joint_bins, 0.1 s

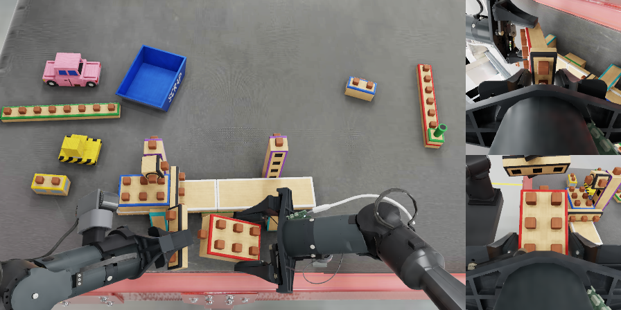R joints 13 75 -34 74 54 58, 203 -56 131, 11 84 -53, 99 -8 8, 63. L joints -33 56 -41 -38 34 -21, 189 57 189, 40 -72 -57, 6 64 -76, 31. Camera -6 -4 840, 46 -5 -88, -4 -100 3

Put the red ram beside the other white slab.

128 128 128 127 128 128 69 129 128 128 126 129 129 0
